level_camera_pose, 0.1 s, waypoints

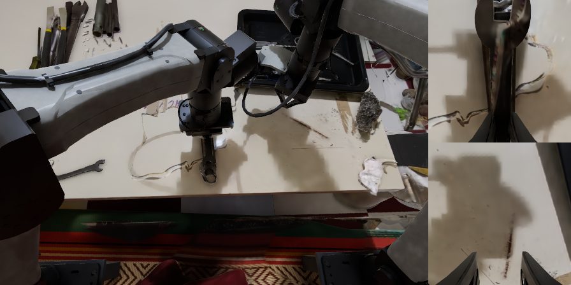R 173 459 306, 1 100 -1, 47 0 88, 34. L -10 492 233, 1 100 -1, 100 -1 9, 13. Camera 557, 1 92 39, 100 -1 0
R543615326501600499547500588034 L497623308501600499600499509013

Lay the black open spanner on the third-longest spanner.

R543615327501600499548501588033 L498625309501600499600499509000
